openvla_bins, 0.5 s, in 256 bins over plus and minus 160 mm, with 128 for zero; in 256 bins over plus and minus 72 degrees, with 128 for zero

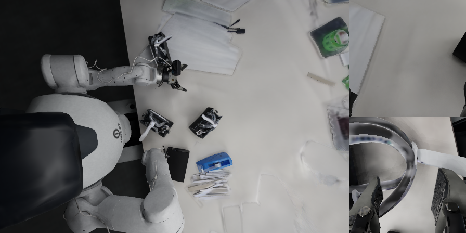R -132 272 958, -11 28 95, -98 -19 -6, 56. L 70 -209 821, 96 2 27, 0 100 -6, 120. Camera 1036, 1 -3 -100

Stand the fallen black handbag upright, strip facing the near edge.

127 131 139 128 128 128 116 128 128 128 128 128 128 255
